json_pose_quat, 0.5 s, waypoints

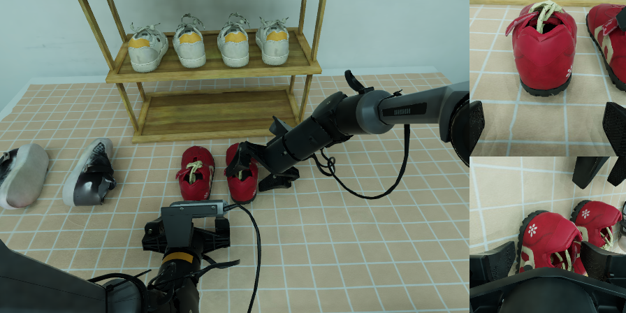R 365 -46 42, 6 64 -76, -3 77 64, 84. L 276 64 35, 88 1 -48, 2 -100 1, 92. Camera 6 -25 496, 68 1 -73, -1 -100 -2
{"right": {"position": [0.365, -0.046, 0.042], "rotation": [0.034, -0.005, 0.939, 0.343], "gripper": 0.084}, "left": {"position": [0.276, 0.064, 0.035], "rotation": [0.001, -0.859, -0.012, -0.512], "gripper": 0.092}}

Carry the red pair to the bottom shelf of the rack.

{"right": {"position": [0.336, -0.101, 0.074], "rotation": [0.162, 0.034, 0.950, 0.266], "gripper": 0.099}, "left": {"position": [0.278, 0.068, 0.035], "rotation": [0.012, -0.854, -0.013, -0.520], "gripper": 0.091}}
